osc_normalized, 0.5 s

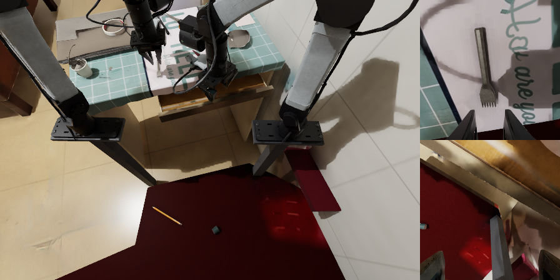R 137 -94 453, -3 -6 -100, 76 -65 1, 73. L 237 118 487, 0 -1 -100, 11 -99 1, 23. Camera -284 -77 957, 43 1 -90, 2 -100 0

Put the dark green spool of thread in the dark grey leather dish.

[-0.374, -0.037, -0.271, 0.002, -0.003, 0.293, -0.35, -0.288, -0.045, 0.012, -0.007, -0.010, -0.237, 0.52]
